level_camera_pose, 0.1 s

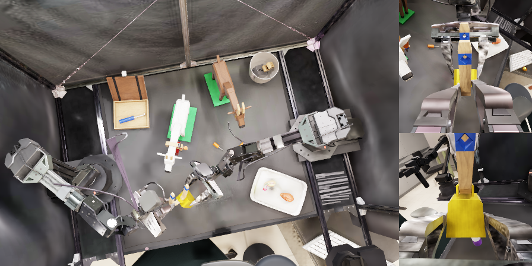R -33 1110 -58, -73 24 -64, -57 31 76, 50. L -89 1036 -72, 68 68 26, 57 -29 -77, 13. Camera 1346, 1 99 15, 100 -1 0
R492778236427524436443531576050 L478759232568568526557471423013

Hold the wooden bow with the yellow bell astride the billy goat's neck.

R492777236427524435443531576039 L477761232575555536557474422000
